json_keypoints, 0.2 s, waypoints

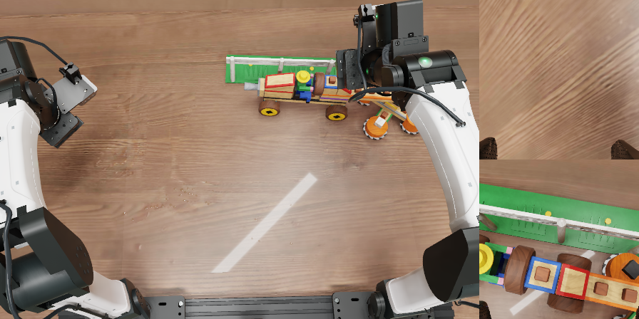R 444 -195 234, 60 7 -80, 13 -99 1, 70. L 373 391 165, 33 14 -93, -64 -70 -33, 58. Camera 20 38 903, 33 -1 -94, -2 -100 0
{"right": {"points": [373.0, -203.0, 330.2, 438.7, -149.8, 233.8, 450.2, -239.2, 234.5]}, "left": {"points": [333.3, 375.1, 276.7, 348.5, 364.2, 152.0, 398.3, 418.4, 177.6]}}

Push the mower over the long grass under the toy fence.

{"right": {"points": [387.6, -182.3, 348.9, 447.1, -126.0, 250.2, 463.7, -214.8, 251.0]}, "left": {"points": [333.3, 375.1, 276.7, 348.4, 364.2, 151.9, 398.2, 418.4, 177.6]}}
